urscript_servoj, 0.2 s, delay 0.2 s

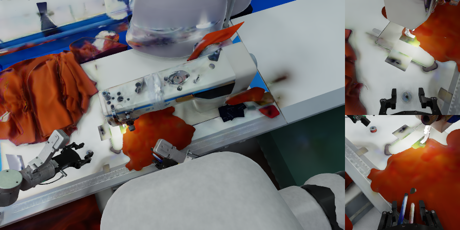R joints -35 10 -30 -125 -21 37 19, 253 17 23, 54 54 -64, 71 -71 0, 41. L joints -45 87 80 -107 -51 7 -30, 354 261 52, 35 -61 -72, -87 -50 0, 42. Camera 90 15 857, 33 -10 -94, -33 -94 -1
servoj([-0.6033, 0.1812, -0.5302, -2.1799, -0.3581, 0.6523, 0.3308]) # right
rq_move(105) # right
servoj([-0.7858, 1.5200, 1.4034, -1.8656, -0.8904, 0.1141, -0.5253]) # left
rq_move(101) # left

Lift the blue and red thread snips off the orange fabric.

servoj([-0.6018, 0.1797, -0.5307, -2.1729, -0.3566, 0.6467, 0.3274]) # right
rq_move(107) # right
rq_move(98) # left
